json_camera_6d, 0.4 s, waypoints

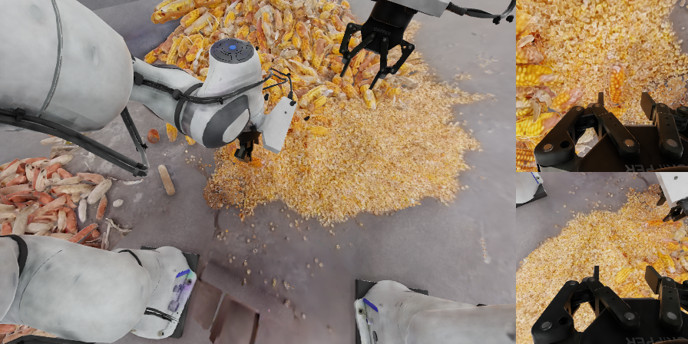R 229 -213 532, -24 73 64, -83 -49 25, 66. L -17 -65 675, 7 36 93, -34 89 -32, 54. Camera 703, -7 -36 -93
{"right": {"position": [0.229, -0.213, 0.532], "rotation": [-0.496, 0.470, -0.730, -0.835, -0.491, 0.251], "gripper": 0.066}, "left": {"position": [-0.017, -0.065, 0.675], "rotation": [0.939, 0.290, -0.183, -0.336, 0.886, -0.319], "gripper": 0.054}}

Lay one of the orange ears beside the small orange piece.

{"right": {"position": [0.229, -0.213, 0.532], "rotation": [-0.495, 0.470, -0.731, -0.835, -0.489, 0.251], "gripper": 0.066}, "left": {"position": [-0.006, -0.040, 0.746], "rotation": [0.919, 0.340, -0.202, -0.389, 0.868, -0.309], "gripper": 0.055}}
